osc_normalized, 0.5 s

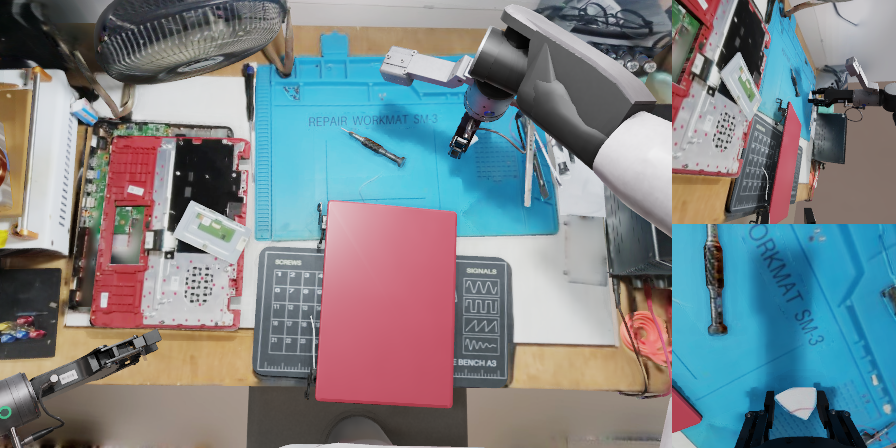R 508 -132 38, 0 -1 -100, 89 -45 1, 39. L 183 289 151, 43 -80 -42, 20 -38 91, 33. Camera 163 52 987, 21 1 -98, 2 -100 0

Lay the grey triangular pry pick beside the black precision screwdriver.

[-0.059, 0.123, -0.045, 0.005, 0.004, -0.003, 1.00, 0.000, 0.000, 0.000, 0.000, 0.000, 0.000, 0.03]
